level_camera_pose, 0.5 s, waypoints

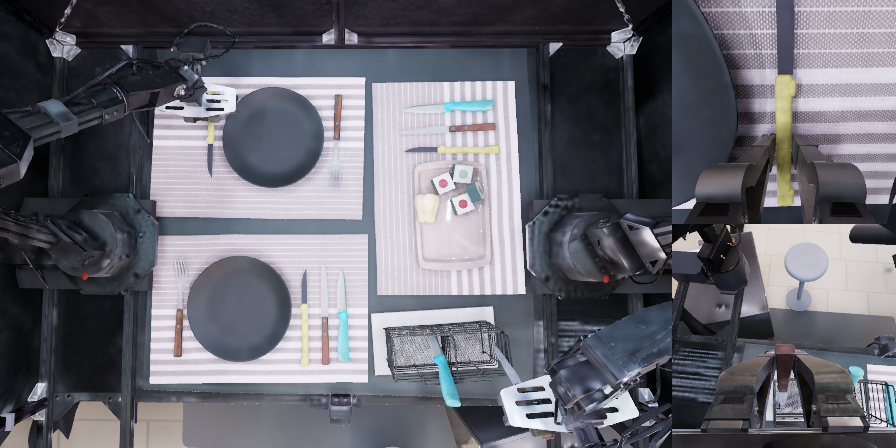R 275 593 -244, 4 78 -63, -100 0 -7, 11. L -276 848 279, -1 100 8, -100 -2 3, 12. Camera 863, -1 100 6, 100 1 0
R569648189504578437400500493011 L431712320499600508400498503012

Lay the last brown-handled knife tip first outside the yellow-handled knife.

R558622201475556421403492525000 L432712322500600506400500500027
